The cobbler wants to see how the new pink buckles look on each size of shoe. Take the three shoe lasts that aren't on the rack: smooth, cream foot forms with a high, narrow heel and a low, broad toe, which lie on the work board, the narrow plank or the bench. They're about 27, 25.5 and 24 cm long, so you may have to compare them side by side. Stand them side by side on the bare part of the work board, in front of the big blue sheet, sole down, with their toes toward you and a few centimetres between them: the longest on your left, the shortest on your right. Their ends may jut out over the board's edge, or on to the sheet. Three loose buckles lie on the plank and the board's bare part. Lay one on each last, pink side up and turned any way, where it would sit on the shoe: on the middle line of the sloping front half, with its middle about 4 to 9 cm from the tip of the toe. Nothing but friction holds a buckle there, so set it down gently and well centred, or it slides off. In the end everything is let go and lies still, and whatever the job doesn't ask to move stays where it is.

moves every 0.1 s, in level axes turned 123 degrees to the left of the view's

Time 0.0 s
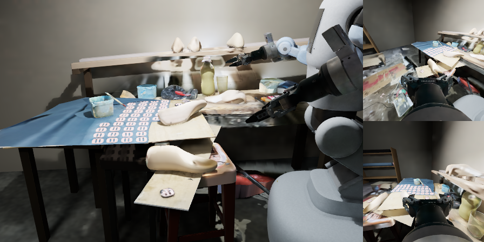C575 R514758262550529582585500448104e409765146 L355755380576557530538498408104e257728278

R496504509496500497489 L509506499499499501500
R491509517492500495489 L517511498498497502500
R481514533487500491492e527488487 L533519494497496503500e497489516
R477518543483500488500e545487489 L542526492496495504500e495479527
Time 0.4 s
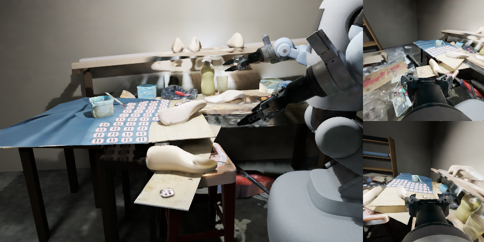C575 R512764269556535575583483446093e419762145 L363760381572560534545497411104e257726283

R468522552480498488500 L549535487494496507500
R468521555479498487500 L552537486493495507500
R466526556475496486500e685414548 L554537485494495507500e508479568
R468533554469497484500e686411606 L552538485494495507500
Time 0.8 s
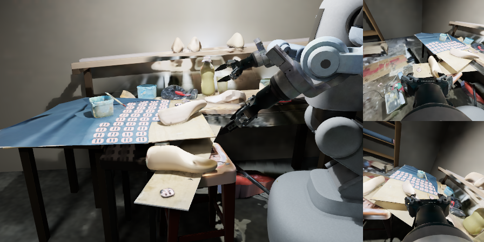C575 R499768292556542571583467454093e456752149 L384774378562569536555494416104e259716307

R474540550462499480500e670408655 L552537486494494506500
R481548546453501474500e654386701 L553534489495494506500
R489553544444500468500e625290776 L552535489495494507500e564459597
R495554544437498461500e577258805 L550536491496494507500
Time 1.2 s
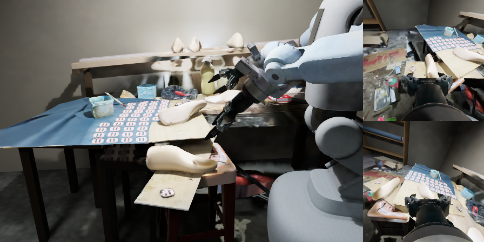C575 R476776316543552574590475465093e484746182 L406787374553576537564492424104e280706343

R525552528433499451500e541257787 L548538491496494507500
R561550512432501442500e504264759 L546537493496493507500
R605538492441506438500e479284706 L538533498498495506500
R642519482455511438500e461318648 L531529502499496504500
